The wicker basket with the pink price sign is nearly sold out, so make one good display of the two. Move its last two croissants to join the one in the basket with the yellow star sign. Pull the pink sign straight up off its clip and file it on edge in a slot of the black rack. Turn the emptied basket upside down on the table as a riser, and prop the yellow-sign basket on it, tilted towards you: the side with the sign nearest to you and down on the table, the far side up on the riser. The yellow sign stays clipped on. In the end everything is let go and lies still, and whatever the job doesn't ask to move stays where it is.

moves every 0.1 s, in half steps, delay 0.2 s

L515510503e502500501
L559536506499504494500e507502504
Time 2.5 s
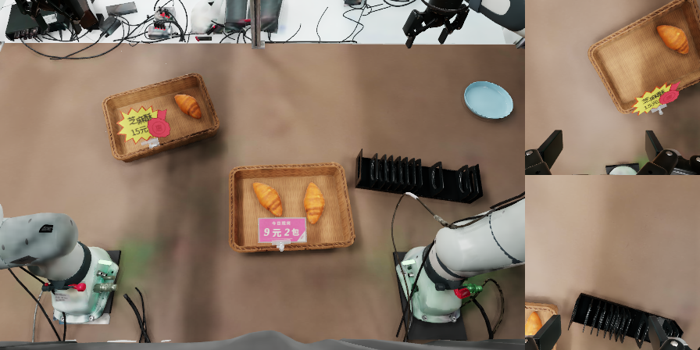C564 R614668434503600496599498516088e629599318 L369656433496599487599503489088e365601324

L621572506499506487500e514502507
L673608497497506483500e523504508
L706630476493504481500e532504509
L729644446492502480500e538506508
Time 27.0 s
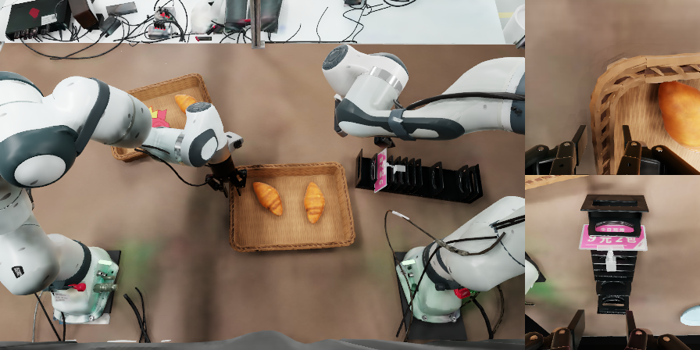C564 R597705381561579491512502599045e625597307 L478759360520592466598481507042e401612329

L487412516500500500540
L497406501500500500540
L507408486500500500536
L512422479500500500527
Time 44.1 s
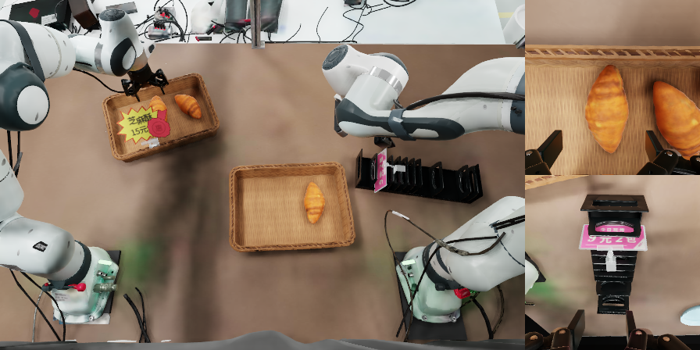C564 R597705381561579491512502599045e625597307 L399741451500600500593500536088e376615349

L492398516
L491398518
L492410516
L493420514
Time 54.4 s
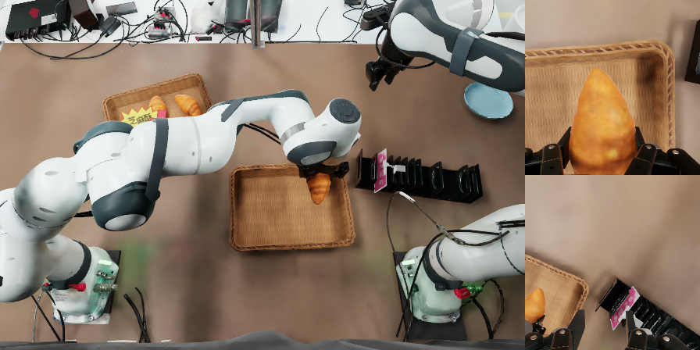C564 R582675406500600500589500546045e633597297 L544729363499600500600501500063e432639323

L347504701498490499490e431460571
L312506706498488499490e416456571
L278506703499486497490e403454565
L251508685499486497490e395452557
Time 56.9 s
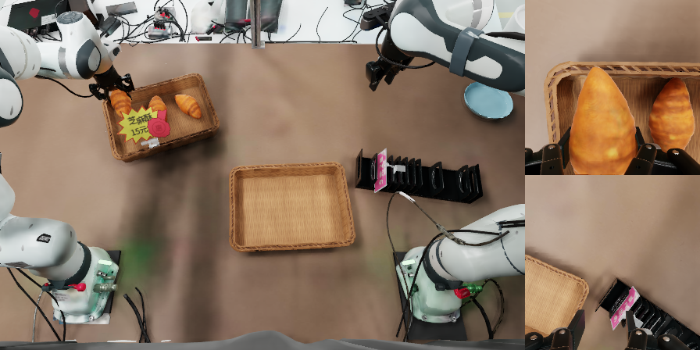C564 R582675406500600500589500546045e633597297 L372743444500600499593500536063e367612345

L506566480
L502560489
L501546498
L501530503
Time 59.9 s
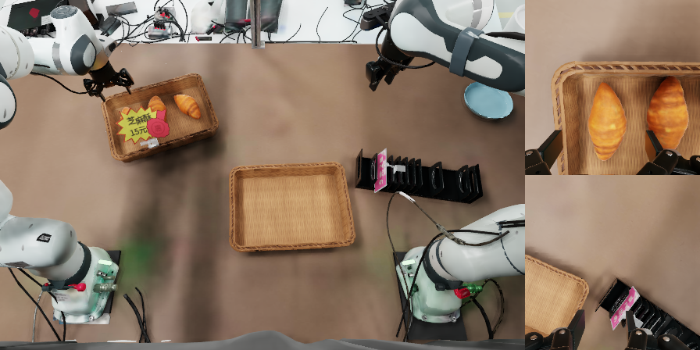C564 R582675406500600500589500546045e633597297 L371735446500600500593500536088e366609342

L503486507
L506506499
L505502503
L504498501
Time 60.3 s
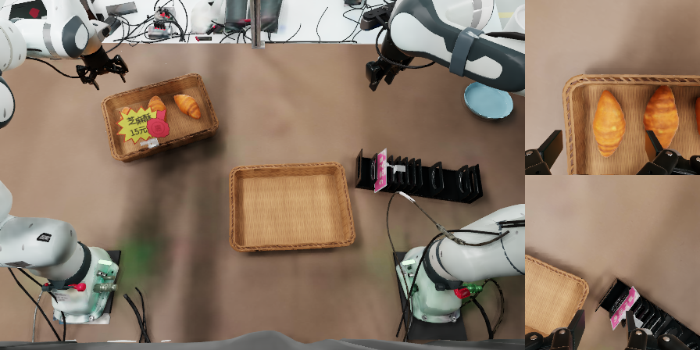C564 R582675406500600500589500546045e633597297 L369727450500600499593500536088e366609341

L504500501
L504500501
hold
hold
hold
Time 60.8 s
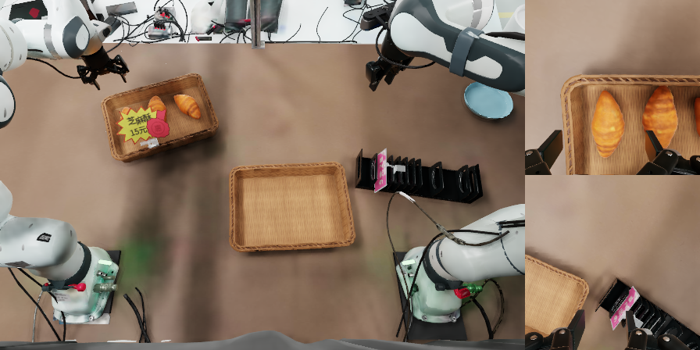C564 R582675406500600500589500546045e633597297 L369727450500600500593500536088e366609341

hold
L531488494501516503500e508494491
L600458476500550507500e528482468
L675424446503584514500e545468436
L704406418502598518500e545462415
L667418412505590518500e528468418
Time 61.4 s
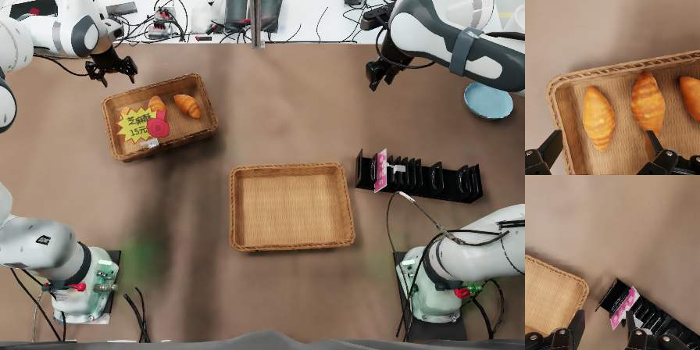C564 R582675406500600500589500546045e633597297 L384722447497600501600503509088e369607338

L593450440503558514500e510482449
L524484478501520506500e501494481
L489504502
L493504507
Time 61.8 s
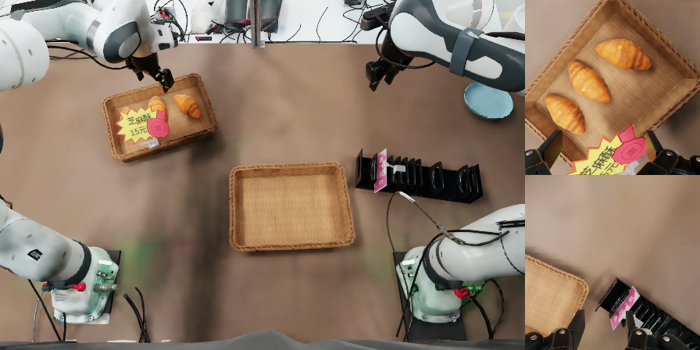C564 R582675406500600500589500546045e633597297 L415707432489599507589513457088e375601324

L504500501
hold
hold
hold
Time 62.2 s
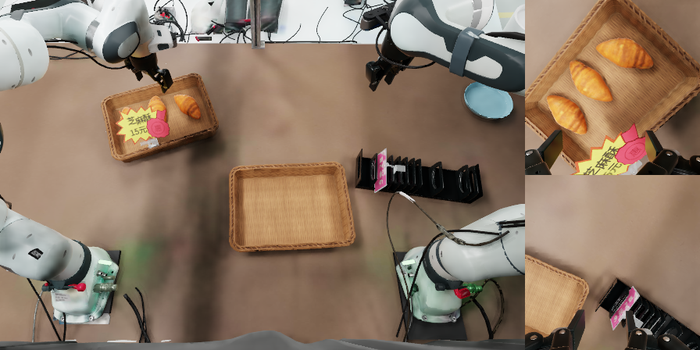C564 R582675406500600500589500546045e633597297 L413708433489599507589513457088e375602324

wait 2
L511504495502506501500e501500498
L539512478501524506500e507498493
L580524452503548509500e514498486
L616534424504568512500e521496476
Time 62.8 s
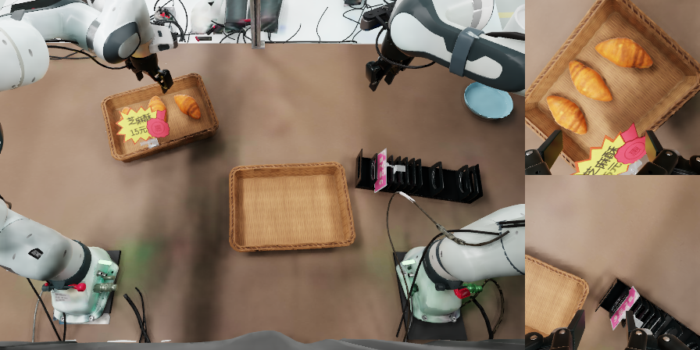C564 R582675406500600500589500546045e633597297 L415708432488599507587514453088e376601323

L635542395506586516500e521494466
L643548369508600517500e519494460
L647550341508612517500e516492458
L639552314507620519500e511492455
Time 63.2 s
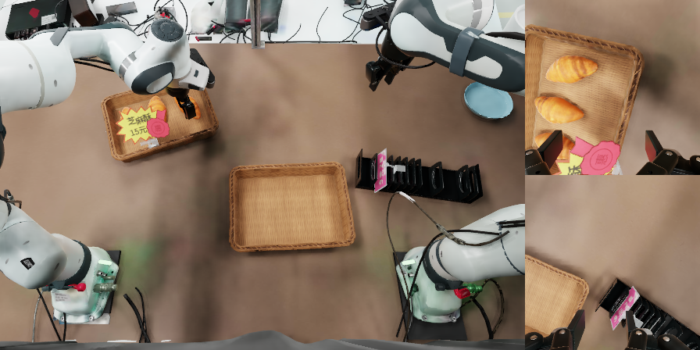C564 R582675406500600500589500546045e633597297 L441716414485597518546523414088e380601319

L622552295507622519500e507494454
L601552281508622517500e503494456
L568550279506618516500e496494459
L537546289507610514500e490494464
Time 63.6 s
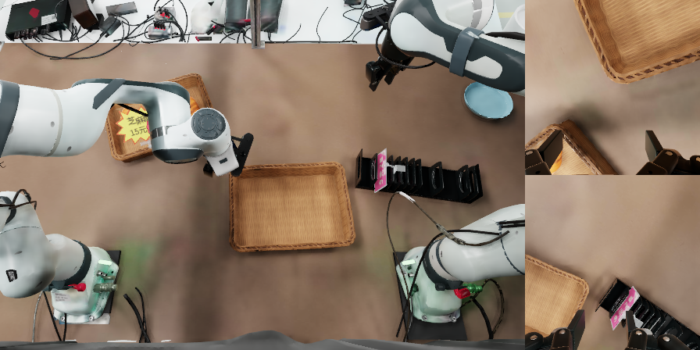C564 R582675406500600500589500546045e633597297 L470727372494594532457527414088e383600310

L516540311506596513500e488496471
L499534343505580511500e490496479
L490524385502558508500e490498486
L489512437501534503500e492498494
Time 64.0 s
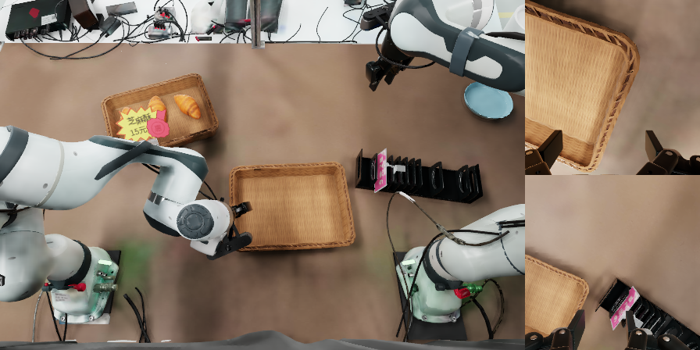C564 R582675406500600500589500546045e633597297 L478736329511593535406521473088e382599302

L495502482500512500500e493498500
hold
hold
hold
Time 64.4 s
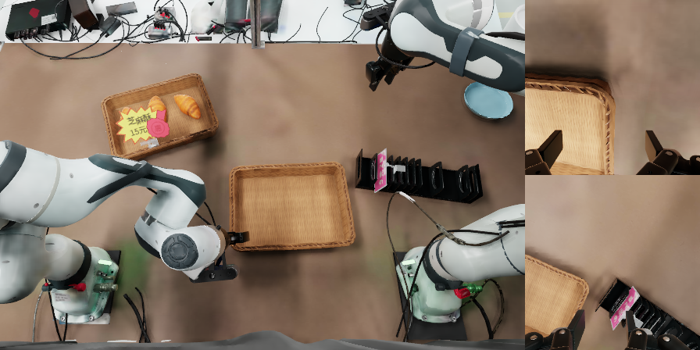C564 R582675406500600500589500546045e633597297 L477739317516593533402519493088e381598300

hold
hold
hold
L501524510500502500460
L506548521500502500460
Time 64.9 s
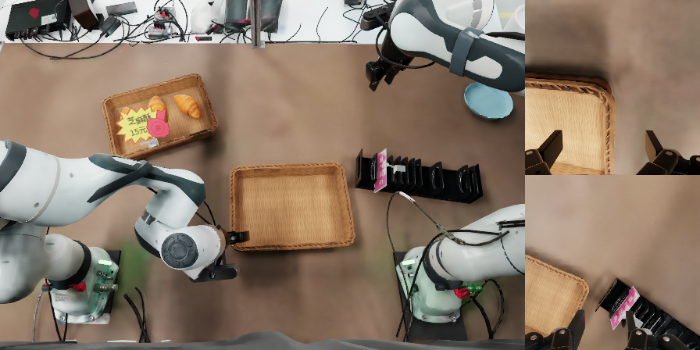C564 R582675406500600500589500546045e633597297 L477739317516593532402519493088e382599301

L508566527500500500460
L514564526500500500466
L514546519501500498474
L512538515500500500483
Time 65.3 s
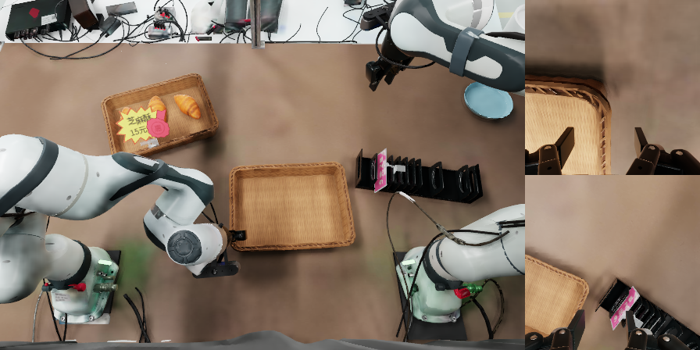C564 R582675406500600500589500546045e633597297 L477749321516593532402518494063e390601304

L508530513500500500492
L508528510
L506520506
L506514506
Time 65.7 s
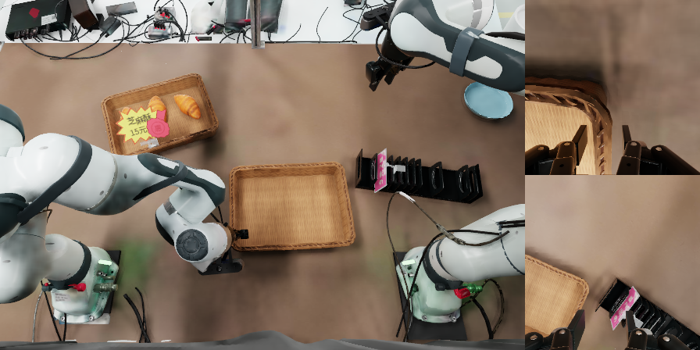C564 R582675406500600500589500546045e633597297 L479756324515593532402518494041e399605306

L505508503
L505508503
L503506502500500500460
L502502501500500500460
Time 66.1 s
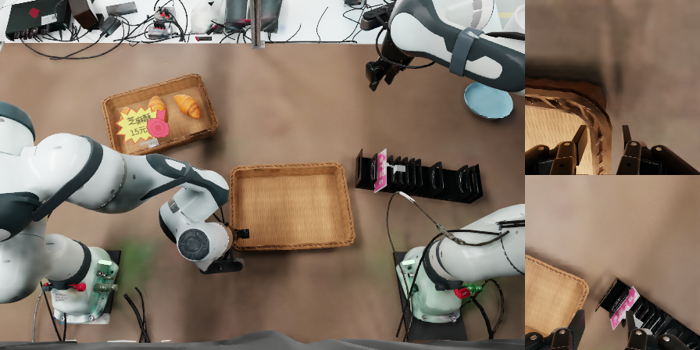C564 R582675406500600500589500546045e633597297 L479759325516593532402518494041e402606307

L503500499498500499461
L503500499498500499470
L502500501500500500479
L500500500500500500487
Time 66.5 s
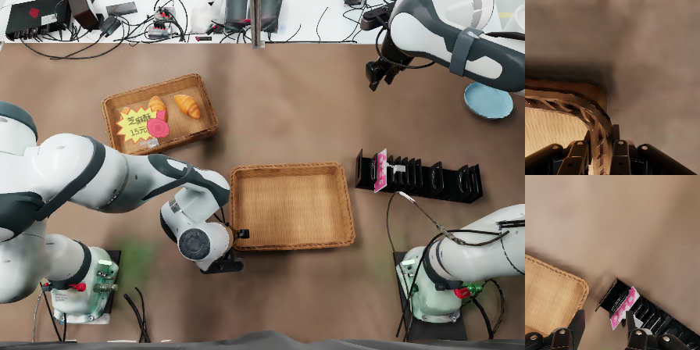C564 R582675406500600500589500546045e633597297 L480759325516593532402519494017e403606307

L500500500500500500487
L500500500500500500487
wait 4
L500472507500502507490
L501442513502506516490
L501448510501504513490
L497452505499504512490
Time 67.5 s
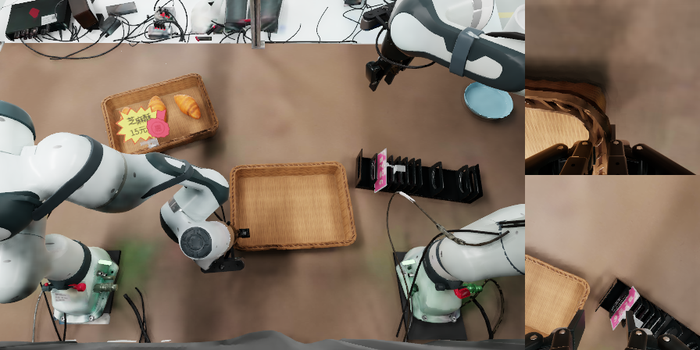C564 R582675406500600500589500546045e633597297 L480756326513594532401516496013e401606307

L501450506497506515490
L506422516498506521490
L503444507499504512490
L503454502499504512490
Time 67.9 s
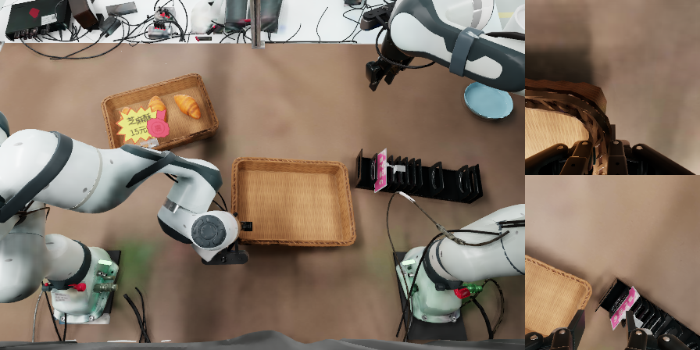C564 R582675406500600500589500546045e633597297 L480745329504595532400505499013e393602305

L503448509499506516490
L506422516498506521490
L506444506499504512490
L504454505499506512490
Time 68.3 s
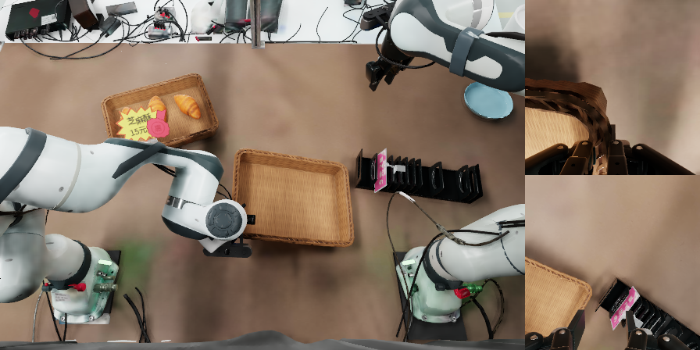C564 R582675406500600500589500546045e633597297 L480734331494595532400493503013e389600303

L503446509501508517490
L508420517500506522490
L509446508501504513490
R486488496500508500540 L506456506501506513490
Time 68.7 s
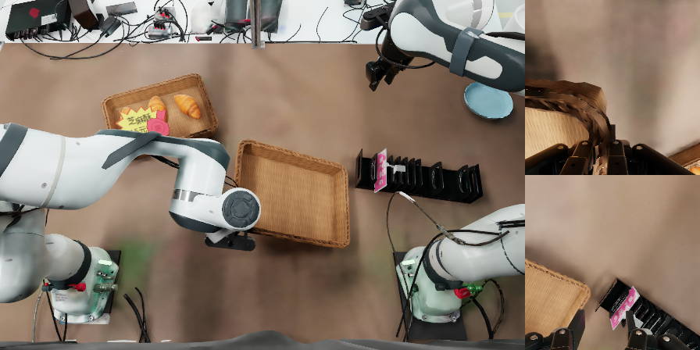C564 R582675406500600500589500546045e633597297 L480722334485593533402481508013e387600302

R474474492500514500540 L505448511502508518490
R463464490500516500540 L508420520503508524490
R480480494500510500531 L509448511501504513490
R464468493500518500522 L508450513502508518490
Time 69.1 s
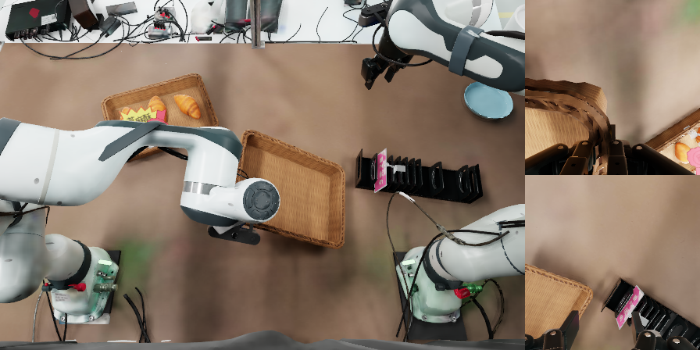C564 R579672405500600500592500540062e632597297 L481711337474590535406468512013e389600303

R440446486498532499513 L506430521504512529490
R416422478499536497500 L512396529508512534490
R422426479498536499500 L516402527508512534490
R425438483500536500500 L508422527508512534490
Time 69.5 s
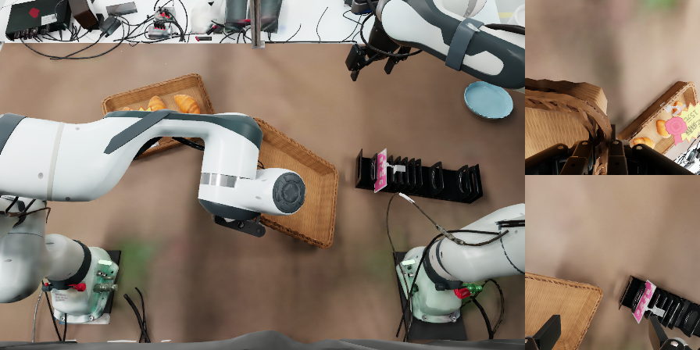C564 R569662402500600500597500523088e630597298 L481697341461583540414452517013e395603303

R418440482498536499500 L511426527510512536490
R420460480498530499500 L513438523508512527490
R429480484498522499500 L509450518509510523490
R436492488500520500500 L507460519507508522490
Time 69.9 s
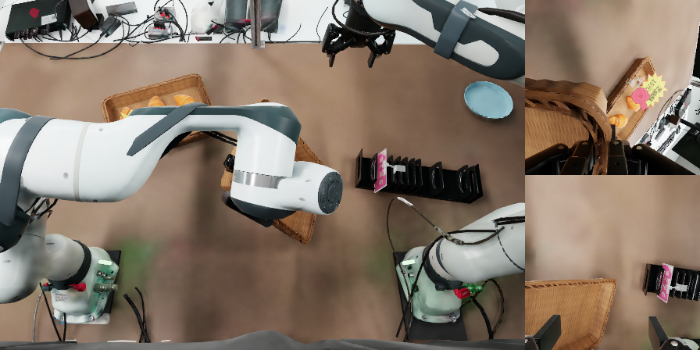C564 R552649397500600500600500497088e625597303 L483681347446569548430431520013e406608304

R458492491501512498500 L505474511506506513490
R459494489501510498500 L508476510504506512490
R447500489498516499500 L504470515506508516490
R425500483500518500500 L504464519509508523490
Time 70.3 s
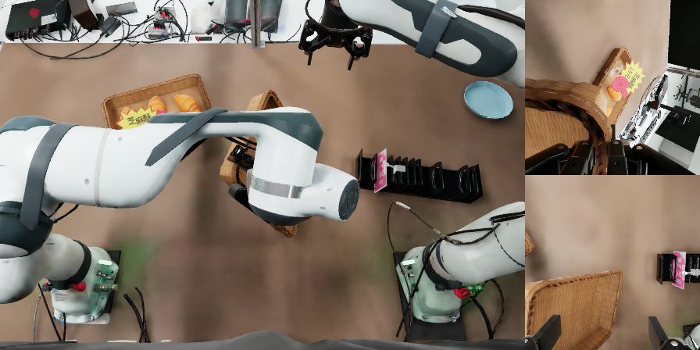C564 R541647394500600500599500485088e621598308 L484675350440559554441422521013e412612304

R455500492501510498500 L508480510507506514490
R461498493501510498500 L505482511508506513490
R448498487500516500500 L504476515508508517490
R424500481498516499500 L505472518510508521490
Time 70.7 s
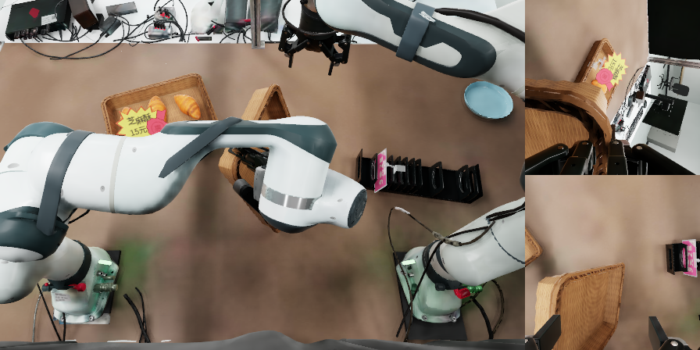C564 R529647391500600500597500475088e616599313 L484670353436549560452414519013e416615303

R455502492499510497500 L508484510506506513490
R458496494500512500500 L507482512506506513490
R450496488502516501500 L503478514509508516490
R436500481500514500500 L504478515512508518490
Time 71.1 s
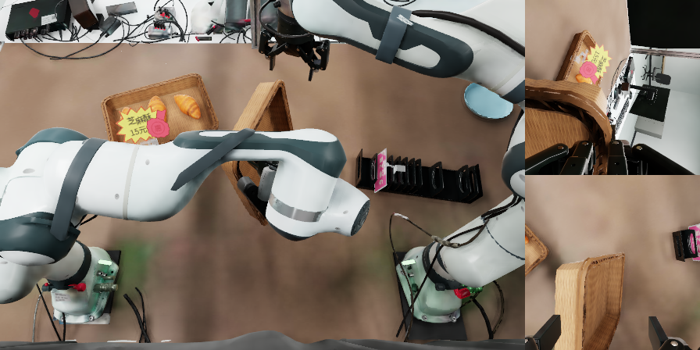C564 R518647388500600500594500465088e611602318 L485667356434538565464408517013e419618302

R452504492499510497500 L505486511507506514490
R468498498500508500500 L502484511505504511490
R472496496500508500500 L503486509504504508490
R474498492501506498500 L504488505506504509490
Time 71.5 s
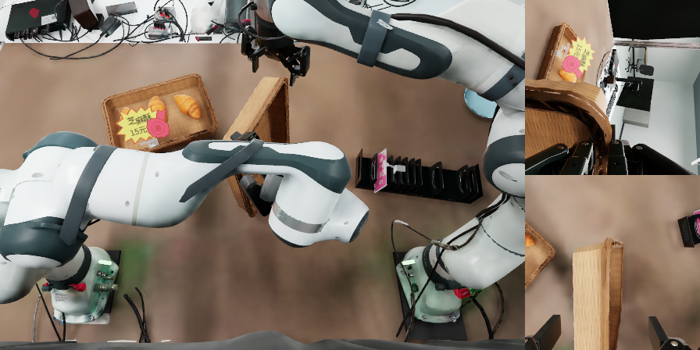C564 R508648386500600499590500457088e605604322 L486664359434527570474404513013e421619301

R478502497501506498500 L501492503504504508490
R484502499 L501490503503502507490
R486498496500504500500 L501490503502502504490
R485498497 L502490504504502505490
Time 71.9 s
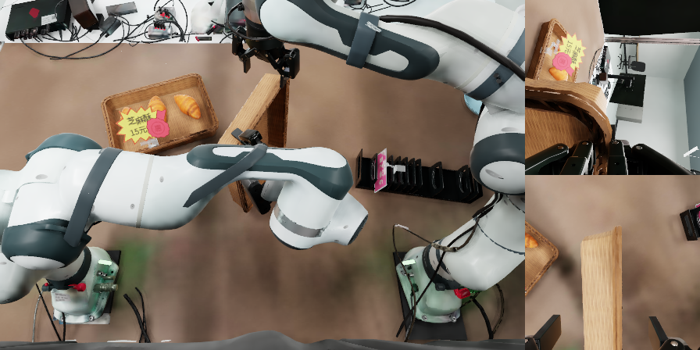C564 R503647384500600500588500453088e602607324 L486663360434522572479403511013e422620301

R484500499500504500500 L502492504504504505490
R486502500 L501492503504502505490
R493500500 L500492500
L500492500
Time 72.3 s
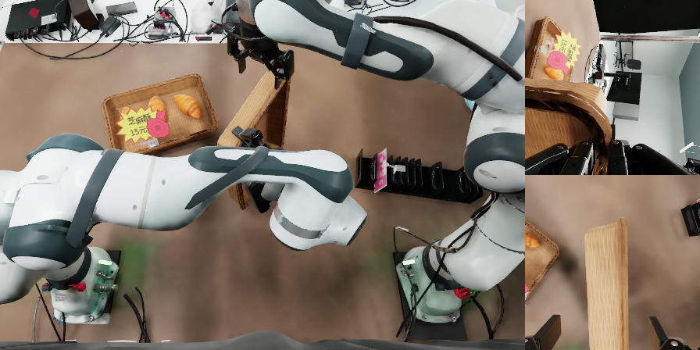C564 R500647383499600500587500451088e600608325 L486663361434519573482402510013e422620301

L501494498
L501494498
L501494498
hold
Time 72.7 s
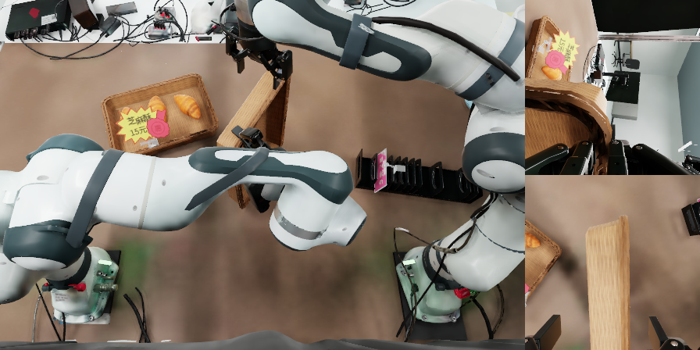C564 R500647383500600500587500451088e599608325 L486662361434518573483402509013e422620301

hold
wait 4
R498530499
R499558497500498500500
R498556499
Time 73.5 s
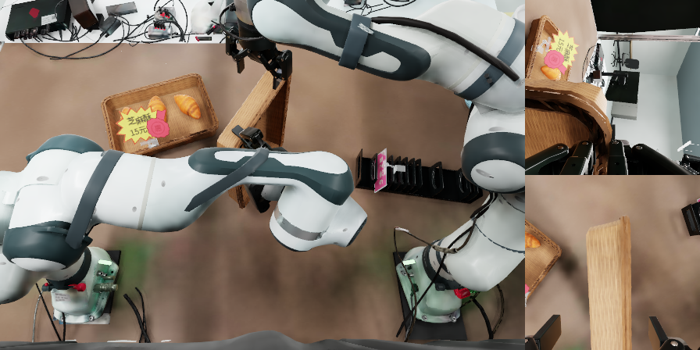C564 R499648383500600500587500451088e599608325 L487662361434518573483402509013e422620301

R503542499
R503532499
R503540499
R502534501
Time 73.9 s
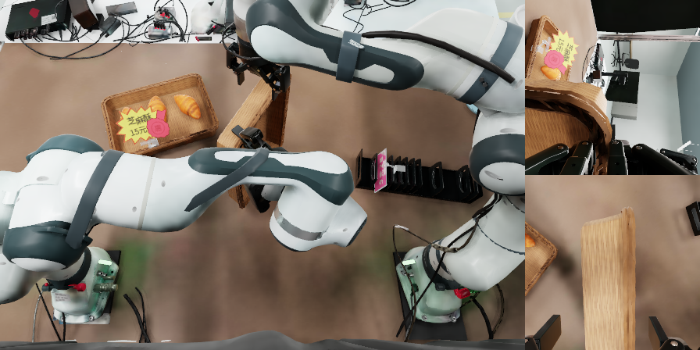C564 R499658383500600500587500451088e602606323 L487662361434518573483402509013e422620301

R503522499
R503518499
R500516500
R502514501
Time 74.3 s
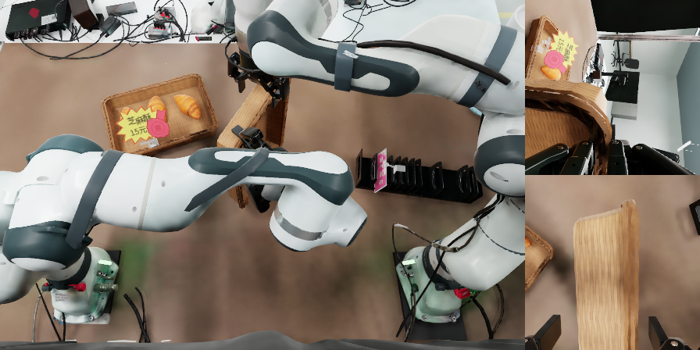C564 R499664383500600500587500451088e603606323 L487662361434518573483402509013e422620301

R503514499
R503516499
R502512501
R500508500
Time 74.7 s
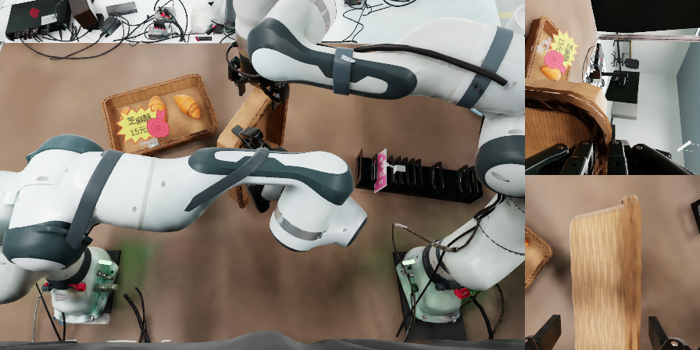C564 R499667383500600500587500451088e603605322 L487662361434518573483402509013e422620301

R502504501500498500460
R501502498500498500460
R500500500500500500460
R502500501500500500460
